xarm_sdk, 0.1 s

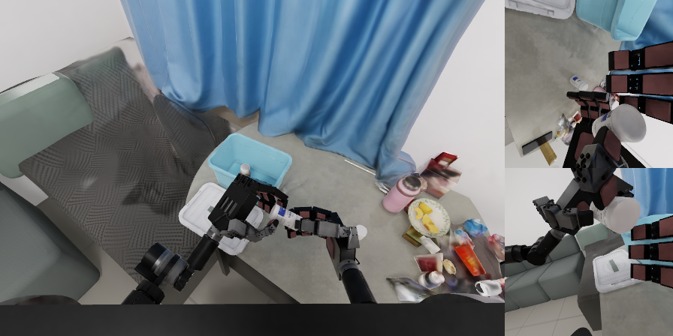R 414 -128 268, 83 43 35, 28 22 -93, 73, tips -28 91 161, -12 168 192, -19 189 166, -17 208 137. L 440 -76 276, -20 -92 33, -92 29 26, 31, tips -21 -98 158, -25 -149 163, -41 -145 120, -40 -163 94. Base. Camera 114 1 917, 62 -1 -79, 0 -100 1
right.set_servo_cartesian([413.7, -128.4, 267.7, -69.4, 3.5, -61.2])
right.set_gripper_position(529)
right.move_thumb(-28.1, 90.9, 160.9)
right.move_index(-12.4, 168.0, 192.4)
right.move_middle(-19.2, 188.9, 166.0)
right.move_ring(-17.1, 207.6, 137.2)
left.set_servo_cartesian([440.3, -75.7, 276.0, 38.3, -65.1, 36.7])
left.set_gripper_position(213)
left.move_thumb(-21.4, -98.2, 158.0)
left.move_index(-25.1, -149.1, 163.2)
left.move_middle(-40.7, -145.0, 120.2)
left.move_ring(-39.6, -162.9, 93.8)
base.move(0.0, 0.0, 0.0)

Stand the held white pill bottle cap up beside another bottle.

right.set_servo_cartesian([415.9, -123.6, 271.9, -69.2, 3.5, -61.0])
right.set_gripper_position(524)
right.move_thumb(-28.0, 91.2, 160.2)
right.move_index(-12.4, 168.4, 192.7)
right.move_middle(-18.6, 189.6, 166.6)
right.move_ring(-17.3, 207.5, 137.1)
left.set_servo_cartesian([440.3, -75.8, 276.0, 38.2, -65.0, 36.8])
left.set_gripper_position(201)
left.move_thumb(-21.9, -98.0, 158.0)
left.move_index(-25.8, -149.7, 163.8)
left.move_middle(-40.9, -144.5, 119.9)
left.move_ring(-39.7, -162.8, 93.7)
